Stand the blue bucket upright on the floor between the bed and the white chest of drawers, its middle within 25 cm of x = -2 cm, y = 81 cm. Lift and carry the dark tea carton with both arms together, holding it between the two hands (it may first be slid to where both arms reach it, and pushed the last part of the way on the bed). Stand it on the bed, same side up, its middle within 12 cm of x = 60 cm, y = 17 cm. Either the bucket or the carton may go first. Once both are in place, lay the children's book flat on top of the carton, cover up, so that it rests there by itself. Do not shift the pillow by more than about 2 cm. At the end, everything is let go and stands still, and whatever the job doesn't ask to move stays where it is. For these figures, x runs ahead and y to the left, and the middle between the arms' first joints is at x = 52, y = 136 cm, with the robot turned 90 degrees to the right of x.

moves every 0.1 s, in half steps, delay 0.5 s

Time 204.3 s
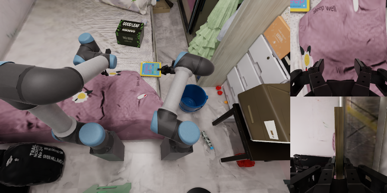C562 R534778469400500498500600500012 L437716417521598499495500400060

hold
hold
hold
hold
hold
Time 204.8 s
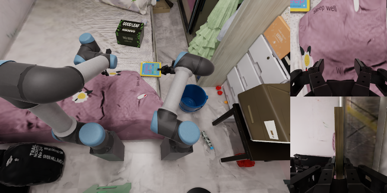C562 R534778469400500498500600500012 L437716418521598499495500400060

R495482503
R491460508500504500490
R492430506
R492402504
R501372484500494500490
R506348466500486500490
R490328484500488500490
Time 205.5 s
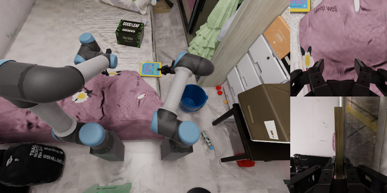C562 R534778469400500498500600500011 L438716418521598499495500400060

R470312508500494500490
R437328560500510500490
R409348604500524500490
R387376643500538500490
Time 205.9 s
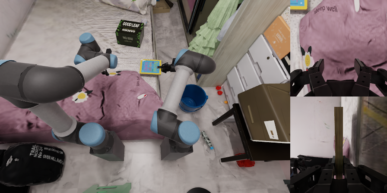C562 R534768469400499499499600500011 L438716418521598499495500400060

R375398667500548500490
R369414681501556498490
R368424690501560498490
R367432695501566498490
